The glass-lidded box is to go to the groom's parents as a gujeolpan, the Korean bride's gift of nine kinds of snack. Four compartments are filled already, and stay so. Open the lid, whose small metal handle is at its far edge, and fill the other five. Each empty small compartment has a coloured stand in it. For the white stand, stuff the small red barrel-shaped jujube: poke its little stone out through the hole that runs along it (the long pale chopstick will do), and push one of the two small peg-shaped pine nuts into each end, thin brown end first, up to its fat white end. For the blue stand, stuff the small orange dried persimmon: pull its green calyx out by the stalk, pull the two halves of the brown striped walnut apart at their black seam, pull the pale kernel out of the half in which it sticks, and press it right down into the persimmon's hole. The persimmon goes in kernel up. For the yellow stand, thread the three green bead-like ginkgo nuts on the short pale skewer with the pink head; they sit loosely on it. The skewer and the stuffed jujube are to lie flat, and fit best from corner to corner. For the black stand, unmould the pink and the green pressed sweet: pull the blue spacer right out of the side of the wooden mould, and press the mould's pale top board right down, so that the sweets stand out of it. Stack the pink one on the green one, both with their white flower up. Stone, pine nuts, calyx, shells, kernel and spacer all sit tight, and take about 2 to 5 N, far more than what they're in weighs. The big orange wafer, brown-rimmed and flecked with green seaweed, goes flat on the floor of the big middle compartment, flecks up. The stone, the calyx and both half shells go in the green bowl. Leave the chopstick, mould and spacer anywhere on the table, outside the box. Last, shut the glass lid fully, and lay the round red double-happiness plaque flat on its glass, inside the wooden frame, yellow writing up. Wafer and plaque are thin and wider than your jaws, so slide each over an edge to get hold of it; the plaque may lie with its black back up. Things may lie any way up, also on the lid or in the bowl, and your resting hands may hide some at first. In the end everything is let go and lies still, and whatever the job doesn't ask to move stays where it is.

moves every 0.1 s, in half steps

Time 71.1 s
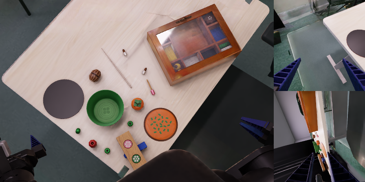C574 R582762301421528554514595471034e608698232 L408756281465560572591503542104e466718176

R511494504
R509494503
R507494504
R504494508
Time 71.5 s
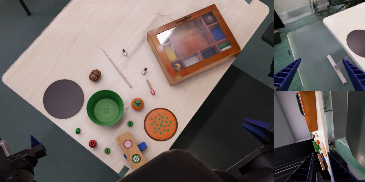C574 R583762300421528554514595471034e608698232 L408756281465560572591503542104e466718176

R501496509
R501496509
R501496509
R499496510
R499498508
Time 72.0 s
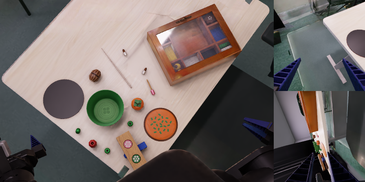C574 R583762301421528555514595472034e608698232 L408756281465560572591503542104e466718176

R499498504
hold
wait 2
R504470499
R507442498
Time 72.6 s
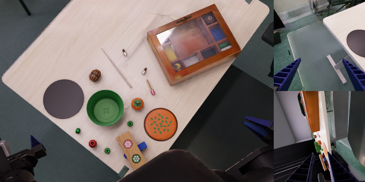C574 R584758301421527555513595472034e609696231 L408756281465560572591503542104e466718176

R499432516489492503500
R484434537475484504500
R455464572461472502495
R433500589448466498495
